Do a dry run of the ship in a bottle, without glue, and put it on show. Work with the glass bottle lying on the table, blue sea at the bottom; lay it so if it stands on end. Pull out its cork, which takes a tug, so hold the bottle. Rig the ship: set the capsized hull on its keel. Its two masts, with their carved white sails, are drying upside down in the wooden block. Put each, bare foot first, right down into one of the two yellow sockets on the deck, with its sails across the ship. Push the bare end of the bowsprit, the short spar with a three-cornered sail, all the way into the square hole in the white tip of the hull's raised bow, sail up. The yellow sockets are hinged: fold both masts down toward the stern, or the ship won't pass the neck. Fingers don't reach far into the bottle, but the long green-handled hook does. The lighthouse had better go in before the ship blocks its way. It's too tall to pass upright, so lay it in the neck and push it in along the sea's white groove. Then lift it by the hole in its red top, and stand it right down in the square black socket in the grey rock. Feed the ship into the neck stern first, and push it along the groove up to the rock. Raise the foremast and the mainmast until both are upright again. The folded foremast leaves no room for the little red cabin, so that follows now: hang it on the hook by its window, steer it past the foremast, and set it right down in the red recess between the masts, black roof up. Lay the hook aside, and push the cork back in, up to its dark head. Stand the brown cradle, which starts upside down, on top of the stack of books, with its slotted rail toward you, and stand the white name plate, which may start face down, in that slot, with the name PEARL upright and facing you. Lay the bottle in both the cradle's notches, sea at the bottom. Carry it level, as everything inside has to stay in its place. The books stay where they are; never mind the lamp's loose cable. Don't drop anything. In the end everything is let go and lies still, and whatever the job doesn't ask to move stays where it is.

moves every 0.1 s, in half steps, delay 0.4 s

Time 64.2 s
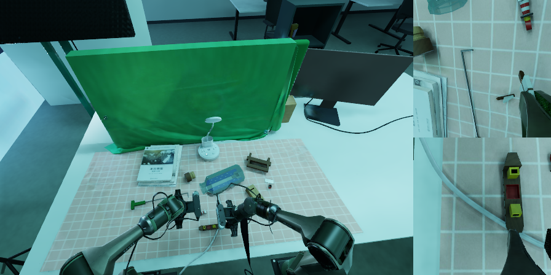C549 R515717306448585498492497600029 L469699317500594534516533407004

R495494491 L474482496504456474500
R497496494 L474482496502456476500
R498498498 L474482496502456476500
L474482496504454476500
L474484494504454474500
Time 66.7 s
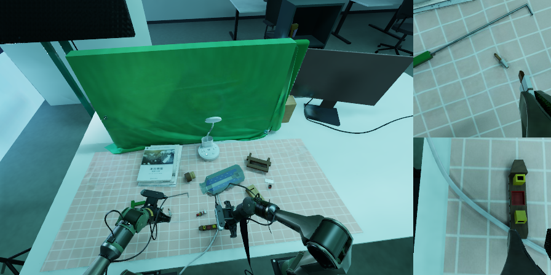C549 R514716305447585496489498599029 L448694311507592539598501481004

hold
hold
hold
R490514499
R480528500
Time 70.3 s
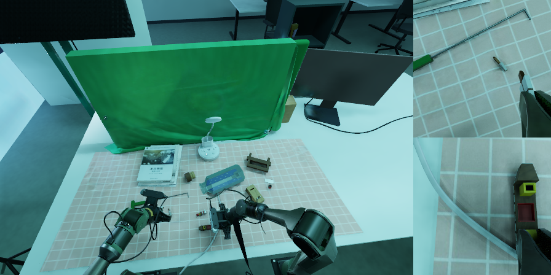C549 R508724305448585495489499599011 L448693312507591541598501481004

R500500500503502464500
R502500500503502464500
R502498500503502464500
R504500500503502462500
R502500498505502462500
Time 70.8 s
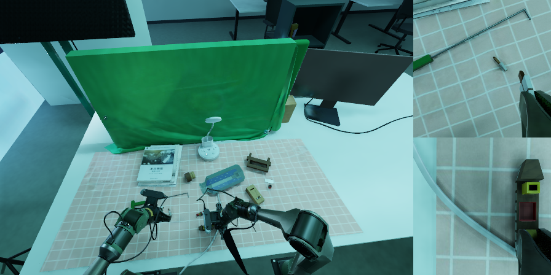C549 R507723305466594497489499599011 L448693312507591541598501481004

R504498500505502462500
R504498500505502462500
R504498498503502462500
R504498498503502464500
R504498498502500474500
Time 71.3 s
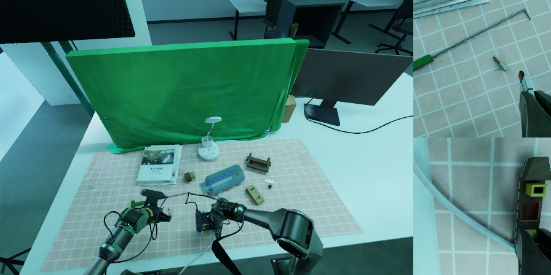C549 R507723305490600500490499599011 L448693312507591541598501481004

R506500501501500486500
R506500501501500494509
hold
hold
hold
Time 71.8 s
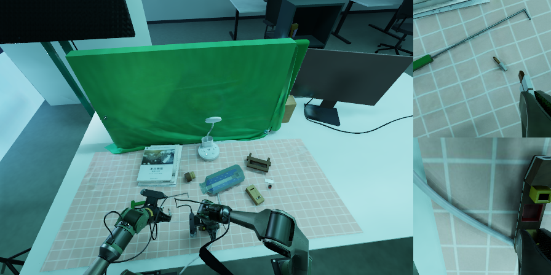C549 R506722304511599502490499599011 L448693312507591541598501481004

hold
R502500500500500498514
R500500500500500498508
hold
R496496500
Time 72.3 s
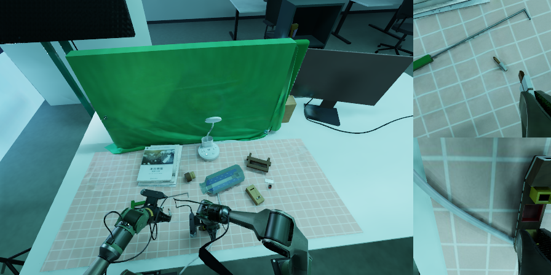C549 R506722304513599502490499599012 L448693312507591541598501481004

R496496500
R496498500
R498498500
R498498502499500516500
R500500504497500530500
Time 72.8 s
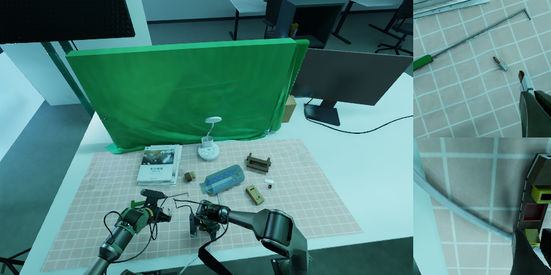C549 R507723304514599502490500599020 L448693312507591541598501481004

R498502504496498542500
R491502505495500550500
R491500505495500550500
R491498505495500550500
R491498505497500550500
R493496505497500550500
R493496507499502534500
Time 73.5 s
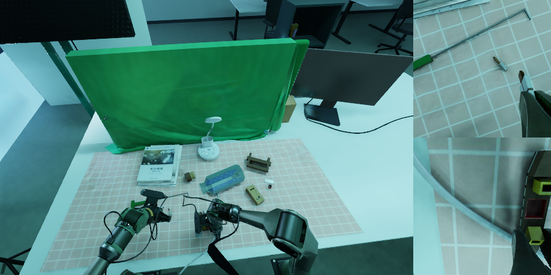C549 R508723304495600499489500599020 L448692312507591541598501481004

R493494509502502520500
R495494508501504510495
R499496508501504506495
R499496508502504504492
R499496508502504504493
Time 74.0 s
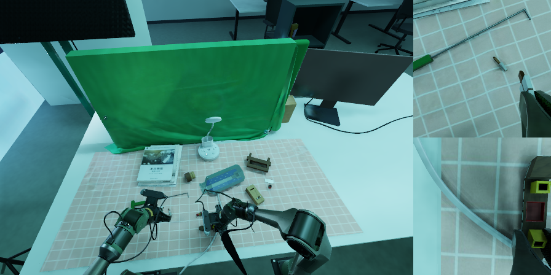C549 R508724304468595495488501599020 L448692312507591541598501481004

R499496506502502502494
R500498504502502502495
R500498502502500502495
R500498502502500500495
R500498502500500500506
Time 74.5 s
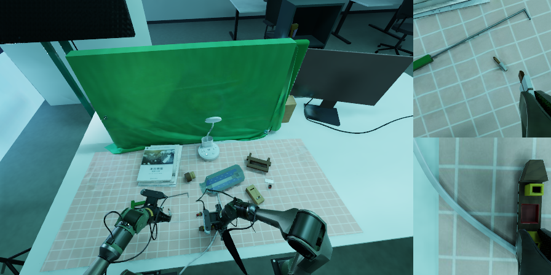C549 R508724304465594496489501599012 L448692312507591541598501481004

hold
R498498500501500488500
R496500496502500476500
R498500496503500466500
R503506490502498460500
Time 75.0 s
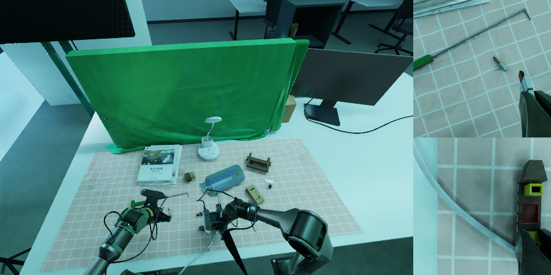C549 R508724304465593496489500599012 L448692312507591541598501481004

R507508493502500460500
R509510493502500458500
R509508495502500458500
R509508495504500458500
R509506495504500458500
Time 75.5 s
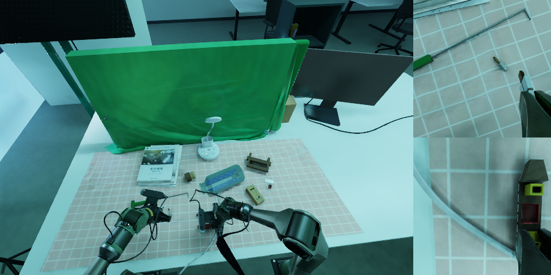C549 R506722305478598499490498600012 L448692312507591541598501481004

R509506495504500458500
R509504495503500470500
R511504495502498480500
R508504497501498490508
R506504499501498492500
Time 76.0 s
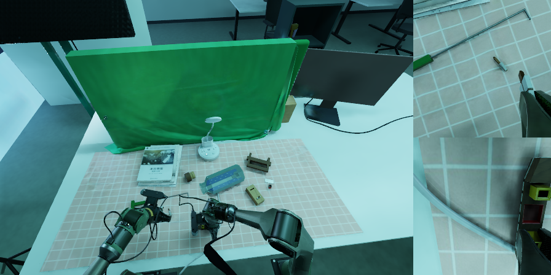C549 R505723305503600501490499600012 L448692312507591541598501481004

R506504499501498494500
R506504499501498494500
R506504499
R504502498500500496514
R502502498500500498508
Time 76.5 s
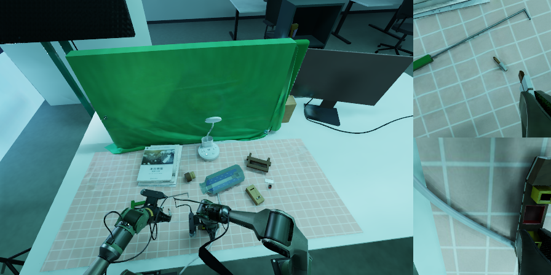C549 R505722305511599502490499600012 L448692312507591541598501481004

hold
hold
hold
hold
hold
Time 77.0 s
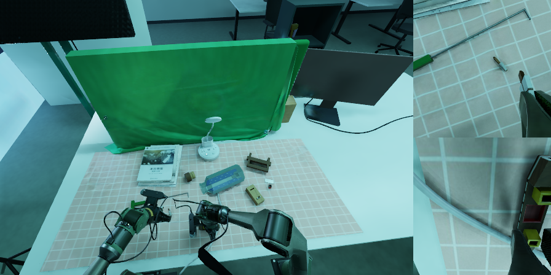C549 R506723305513599502490499599021 L448692312507591541598501481004

R500500500500500500506
R500500500500500500506
hold
hold
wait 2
R500480500500500502500
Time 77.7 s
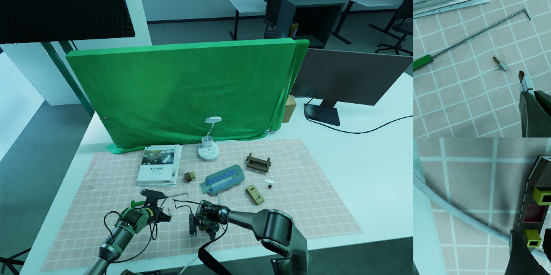C549 R506723305514599502490499599025 L448692312507591541598501481004

R498460498501498506500
R498442498503498508500
R496430500503498510500
R496448500503498508500
R498470500
R498486498
R498490498
R498490498
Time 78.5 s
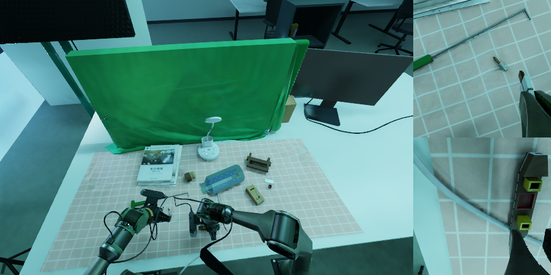C549 R506716304511599504490497599026 L448692312507591541598501481004

R500490498
R500492498
R500494498
hold
hold
hold
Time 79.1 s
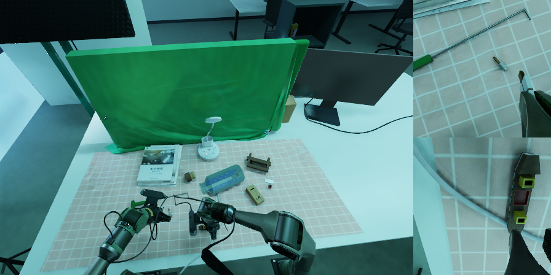C549 R506713304509599505489496599026 L448692312507591541598501481004

hold
R512500527506510503500 L506502503500512504500
R525500557514520505500 L512504505499524510500
R528502567517526508500 L516506505499528514500
R535502582523530510500 L520508506499532516500
R536500586527530513500 L518512506496532518500
R535498580525526512500 L516512505496530518500
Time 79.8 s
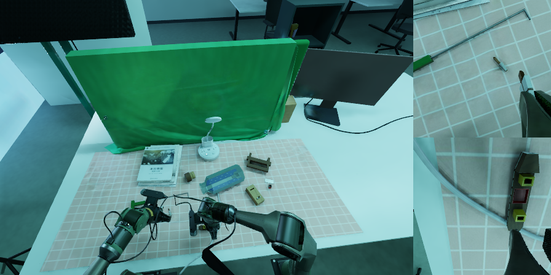C549 R507713305509599505490496599026 L449692312508591542598502478004

R537496580525526512500 L516512505496530518500
R543496580525526512500 L516514503496532518500
R540496572523524512500 L514512503497530516500
R544494572525526514500 L516512503496530518500
R547490575527526516500 L518512504496532518500
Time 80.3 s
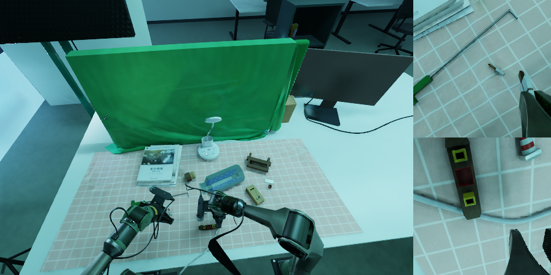C549 R514713318506598517508482598026 L452692314508591541591511459004

R546490568523524514500 L516514501497530516500
R550488567525524516500 L516514501496530518500
R554488567525524516500 L518514502496532518500
R551490559523522516500 L516512501497528516500
R555488557525522516500 L516514501496530518500
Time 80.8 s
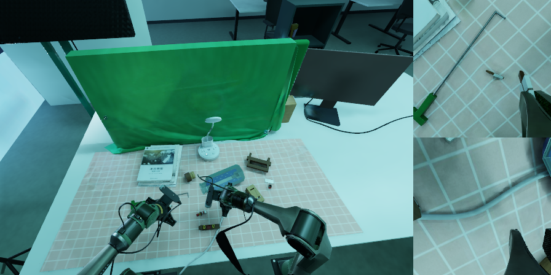C549 R523712331502595531526469591026 L456694315507592539579519442004

R561484558526522518500 L518514502496532518500
R554486551522520518500 L516514501496530518500
R558484547522520520500 L516514501498532518500
R564484542524522524500 L518514500498534520500
R557486535522518522500 L516514499499528516500
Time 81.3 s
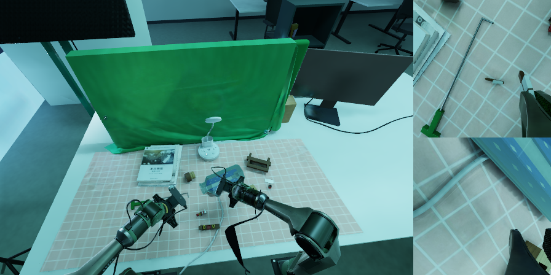C549 R533711341500589545543459581026 L460695315506592538564526427004

R560486528522518524500 L518514500498532518500
R566484522524518528500 L522516500496534520500
R553488517518514524500 L518514500497528516500
R554490505517514530500 L518514500496530518500
R559492493517514536500 L520516498498536520500
